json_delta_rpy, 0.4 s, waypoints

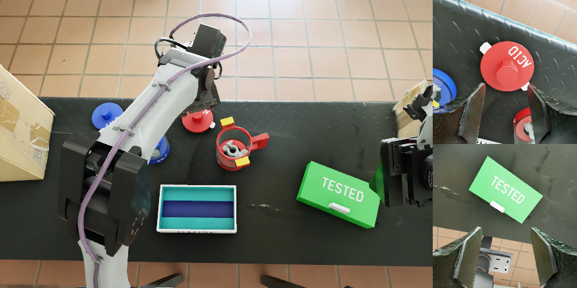R 231 -269 234, 51 11 -85, 20 -98 0, 62. L 456 87 72, 40 14 -90, 32 -95 0, 53. Camera 102 30 702, 38 1 -93, 1 -100 0

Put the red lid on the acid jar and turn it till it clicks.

{"right": {"position": {"x": 0.1, "y": 0.0, "z": -0.2}, "rotation": {"roll": 0.0, "pitch": 0.1, "yaw": 0.0}}, "left": {"position": {"x": 3.4, "y": -0.7, "z": -34.1}, "rotation": {"roll": -0.4, "pitch": 0.0, "yaw": -0.4}, "grip": 0.60}}
